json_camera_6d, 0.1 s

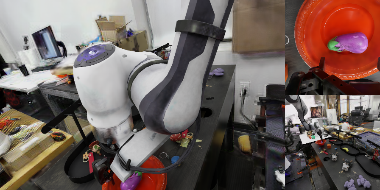R -48 210 471, 9 80 59, -70 47 -54, 88. Camera 449, -22 -86 -46
{"arm": {"position": [-0.048, 0.210, 0.471], "rotation": [0.708, 0.367, -0.604, -0.701, 0.469, -0.537], "gripper": 0.088}}

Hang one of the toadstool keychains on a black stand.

{"arm": {"position": [-0.069, 0.174, 0.476], "rotation": [0.679, 0.374, -0.631, -0.725, 0.473, -0.500], "gripper": 0.072}}
